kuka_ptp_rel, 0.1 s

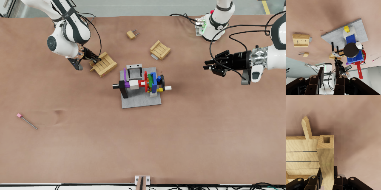R joints 25 5 7 -161 56 146 29, 222 -300 34, -33 34 -88, -75 -66 2, 24. L joints 0 0 -3 -126 -49 99 -47, 446 322 301, -26 -73 -63, 92 -39 8, 27. Camera 827 30 932, -34 -2 -94, 0 100 -2

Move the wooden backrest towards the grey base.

R: PTP_REL {A1 -0.01, A2 -0.01, A3 0.05, A4 -0.01, A5 0.12, A6 0.04, A7 -0.09}
R: GRIP(0.3)
L: GRIP(26.5)
